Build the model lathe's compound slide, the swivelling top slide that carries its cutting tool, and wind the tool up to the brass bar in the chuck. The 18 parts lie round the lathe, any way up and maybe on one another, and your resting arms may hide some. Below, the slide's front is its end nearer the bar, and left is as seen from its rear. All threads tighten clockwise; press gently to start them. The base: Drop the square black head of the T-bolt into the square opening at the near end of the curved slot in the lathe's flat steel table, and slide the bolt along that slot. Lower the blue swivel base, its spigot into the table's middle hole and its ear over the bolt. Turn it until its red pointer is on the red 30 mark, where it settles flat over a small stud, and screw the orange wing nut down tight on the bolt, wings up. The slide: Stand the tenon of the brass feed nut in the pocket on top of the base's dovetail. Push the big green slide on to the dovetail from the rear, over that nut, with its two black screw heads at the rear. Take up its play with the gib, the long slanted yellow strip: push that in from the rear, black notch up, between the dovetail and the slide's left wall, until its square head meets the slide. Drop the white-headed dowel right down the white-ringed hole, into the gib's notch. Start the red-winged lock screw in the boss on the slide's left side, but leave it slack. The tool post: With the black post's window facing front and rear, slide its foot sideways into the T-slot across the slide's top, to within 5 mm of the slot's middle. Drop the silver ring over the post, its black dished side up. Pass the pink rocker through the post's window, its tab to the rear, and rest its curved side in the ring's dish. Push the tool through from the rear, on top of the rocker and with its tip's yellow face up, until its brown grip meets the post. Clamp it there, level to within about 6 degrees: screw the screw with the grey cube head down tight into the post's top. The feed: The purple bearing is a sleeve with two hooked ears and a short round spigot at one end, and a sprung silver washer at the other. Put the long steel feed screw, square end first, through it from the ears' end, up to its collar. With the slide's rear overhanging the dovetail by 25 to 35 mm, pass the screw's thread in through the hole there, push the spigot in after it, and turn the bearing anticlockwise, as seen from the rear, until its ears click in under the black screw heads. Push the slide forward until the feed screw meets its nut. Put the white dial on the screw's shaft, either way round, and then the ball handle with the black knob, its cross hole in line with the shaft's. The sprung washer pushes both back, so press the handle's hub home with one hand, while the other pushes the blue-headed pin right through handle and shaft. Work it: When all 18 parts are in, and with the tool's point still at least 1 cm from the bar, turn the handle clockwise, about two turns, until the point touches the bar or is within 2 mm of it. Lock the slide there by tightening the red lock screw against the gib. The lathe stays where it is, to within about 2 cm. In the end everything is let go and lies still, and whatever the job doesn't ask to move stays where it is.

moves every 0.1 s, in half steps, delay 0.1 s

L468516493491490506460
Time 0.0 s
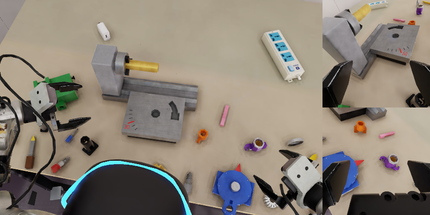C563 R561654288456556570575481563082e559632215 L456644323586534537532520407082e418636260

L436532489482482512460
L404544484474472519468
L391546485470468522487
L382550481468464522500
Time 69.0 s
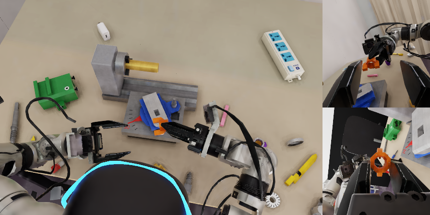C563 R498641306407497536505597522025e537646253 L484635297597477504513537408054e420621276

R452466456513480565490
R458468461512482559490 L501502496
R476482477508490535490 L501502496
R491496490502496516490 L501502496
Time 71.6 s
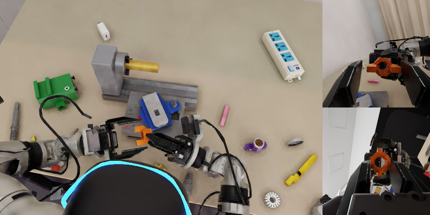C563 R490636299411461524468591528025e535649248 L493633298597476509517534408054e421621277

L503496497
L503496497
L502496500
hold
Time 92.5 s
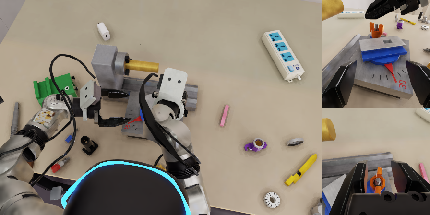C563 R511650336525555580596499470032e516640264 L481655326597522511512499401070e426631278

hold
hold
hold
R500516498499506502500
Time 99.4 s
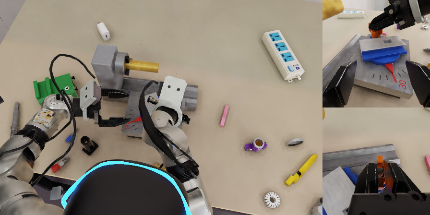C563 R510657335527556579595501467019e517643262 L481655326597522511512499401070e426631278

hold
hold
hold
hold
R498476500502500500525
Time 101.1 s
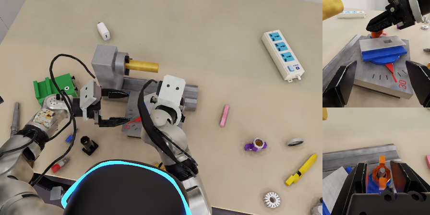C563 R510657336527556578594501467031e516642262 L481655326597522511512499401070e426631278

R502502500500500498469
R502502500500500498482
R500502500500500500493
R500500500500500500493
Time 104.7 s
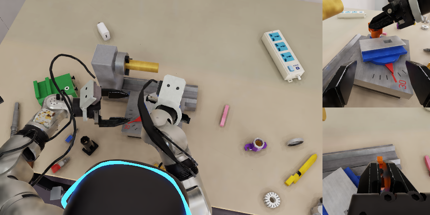C563 R510657336528556578594500467008e516642262 L481655326597522511512499401070e426631278

hold
R502504500
R502504500
hold
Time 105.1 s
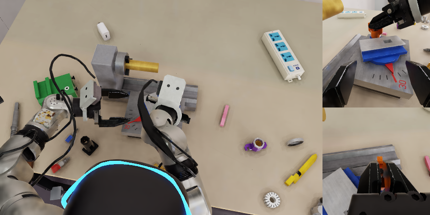C563 R510657336528555579594500466008e516642262 L481655326597522511512499401070e426631278

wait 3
R502504500
hold
R502504500
R502504500
R502504500
R502504500
R502504500
hold
R502504500498498500523
R501504498498498500523
R503502497498500500518
R502496500
R502494501
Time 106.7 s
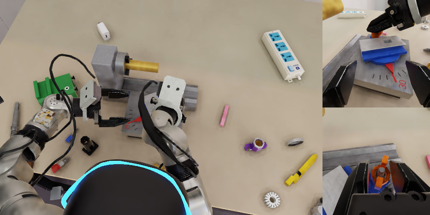C563 R510658336526556578595500468029e517642262 L481655326597522511512499401070e426631278

R502496501
R500496500
R500474500502500500524
R498452500502500500524
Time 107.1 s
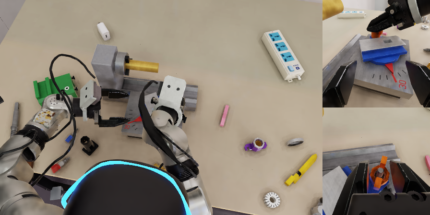C563 R510657336527556579595500468034e517642262 L481655326597522511512499401070e426631278

R496470501500496500491
R498500500498494500479
R500514500498496500486
R498516499
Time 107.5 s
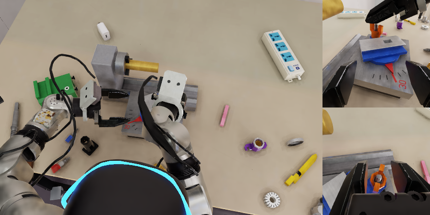C563 R511653336527555579595499469032e517641263 L481655326597522511512499401070e426631278

R498520499
R500524500
R500524500
R502520500
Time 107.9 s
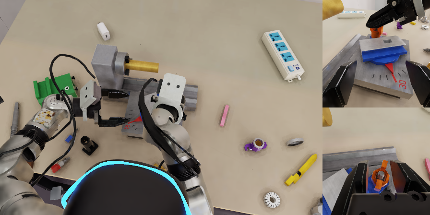C563 R510655336525556579595500470031e517642263 L481655326597522511512499401070e426631278

R502514500
R504508499
R504506499500500500469
R504504499500500500469
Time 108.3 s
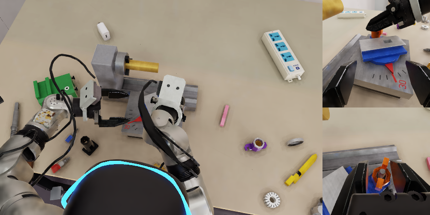C563 R510657336525556579595500470025e517642262 L481655326597522511512499401070e426631278

R502502500500500500483
R500502500500500500493
R500502500500500500493
R500502500500500500493
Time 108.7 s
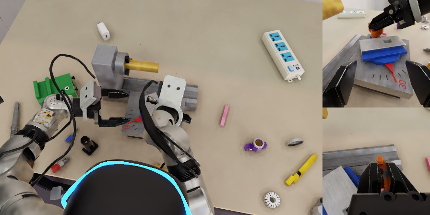C563 R510657336525556579595500470008e517642262 L481655326597522511512499401070e426631278

R500502500500504500493
R500500498500506500493
hold
hold
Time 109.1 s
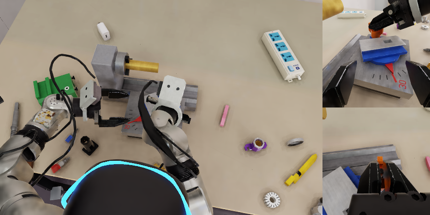C563 R510657336527555579595500468008e517642262 L481655326597522511512499401070e426631278

hold
hold
R498500500498500500523
R498500500498500500523
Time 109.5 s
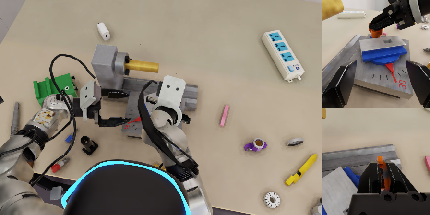C563 R510657336527555579595500468010e517642262 L481655326597522511512499401070e426631278

R498500500500500500518
hold
hold
hold
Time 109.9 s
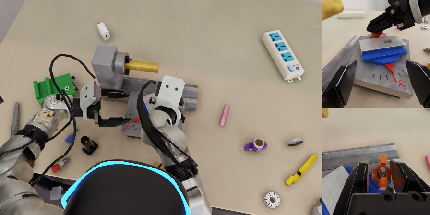C563 R509657336527556579595500468029e516642262 L481655326597522511512499401070e426631278

hold
R502478500500500500525
R502456500500500500525
R502470500500500500491
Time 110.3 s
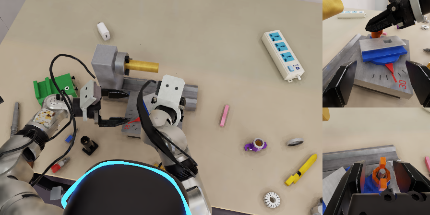C563 R510655336527555579595499468046e516642262 L481655326597522511512499401070e426631278

R498500499499498502478
R500514498498498500486
R500516498
R500520498
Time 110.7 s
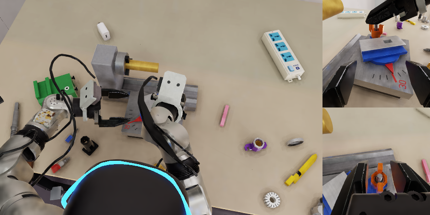C563 R510653336527555579595500468031e516641263 L481655326597522511512499401070e426631278

R500522498
R502522500
R504518499
R504514499
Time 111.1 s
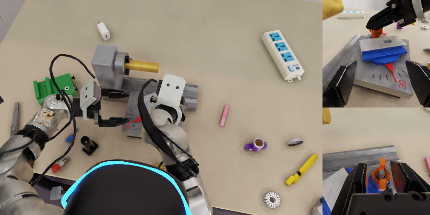C563 R510656336526556579595501468031e517642262 L481655326597522511512499401070e426631278

R502508500
R502506500500500500469
R503504497500500500469
R501504498500500500482
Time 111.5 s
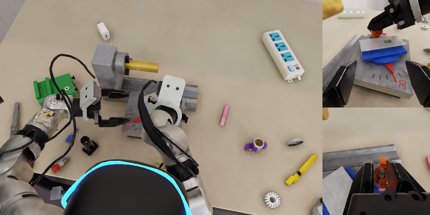C563 R510657336526556579595501468013e517642262 L481655326597522511512499401070e426631278

R500502498500500500493
R500502500498500499493
R500502500498500499493
R502504500
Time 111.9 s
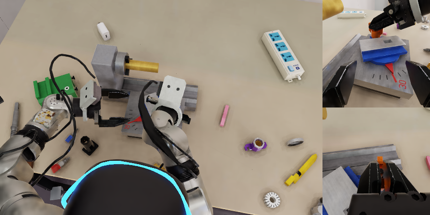C563 R510657336526555579595501468008e517643262 L481655326597522511512499401070e426631278

R504502499500502500493
R504502499
R504502499
R504502499
R504502499
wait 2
R501502498498500500524
R500502498498500500524
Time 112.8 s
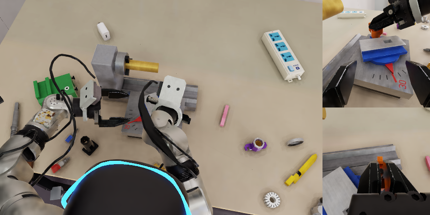C563 R510657336527555579595500468010e517643262 L481655326597522511512499401070e426631278

R500500500500500500518
R499496502
R499496502
hold
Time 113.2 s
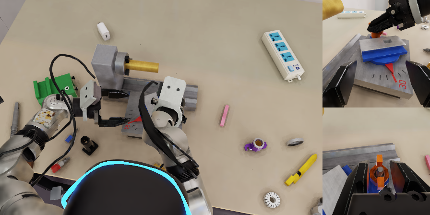C563 R510658335527556579595500468030e517643262 L481655326597522511512499401070e426631278

hold
R498476500500500500524
R498454500500500500524
R498468500500498500491
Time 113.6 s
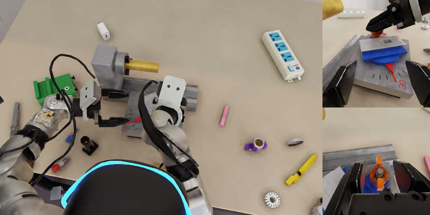C563 R510656336527555579595499467045e517642262 L481655326597522511512499401070e426631278

R496498499498496500479
R496510499498496500486
R498514499
R500518500
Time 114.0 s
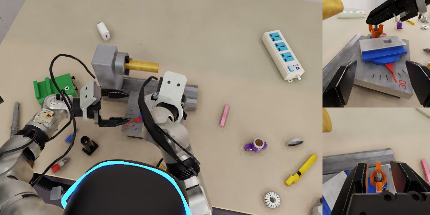C563 R510653336526555579595500468031e517641263 L481655326597522511512499401070e426631278

R500520500
R500520500
R502518500
R504510499
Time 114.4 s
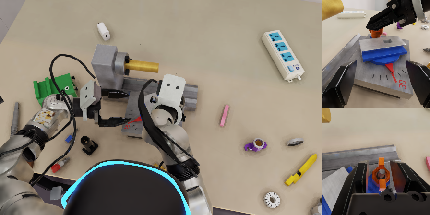C563 R510657335525556579595501469031e517642262 L481655326597522511512499401070e426631278

R502504500
R504504499501502498469
R504502499501502498469
R502502500500500500483
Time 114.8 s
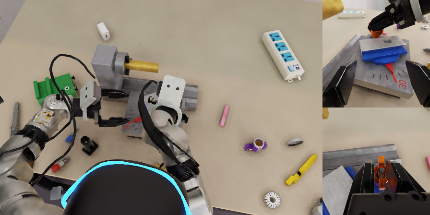C563 R510657335526556579595500469013e517642262 L481655326597522511512499401070e426631278

R500502500500500500493
R500502500500500500493
R500502500500500500493
hold
R504502501500504500493
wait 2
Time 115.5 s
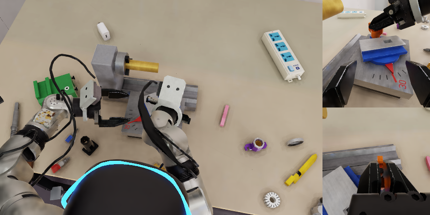C563 R510657336526555579595500468008e517642262 L481655326597522511512499401070e426631278

hold
hold
hold
R500502500498500500523
R500500498498500500523
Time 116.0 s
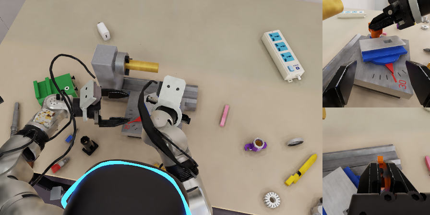C563 R510657336527555579595500467010e517642262 L481655326597522511512499401070e426631278

R498498499500500500518
R498494500
R499494502
hold
